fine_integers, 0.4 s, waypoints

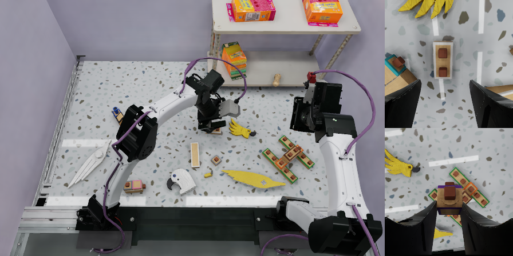R 271 -336 220, 65 -9 -76, -13 -99 0, 31. L 356 -58 64, -3 -45 -89, -100 6 1, 69. Camera -170 15 961, 49 0 -87, 0 -100 1
27134,-33556,21963,28935,-1827,10777,3113,35571,-5815,6364,18993,-20124,4413,6949

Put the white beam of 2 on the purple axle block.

27144,-33581,21946,28987,-1842,10606,0,36010,-7959,5407,18421,-19921,4954,7022
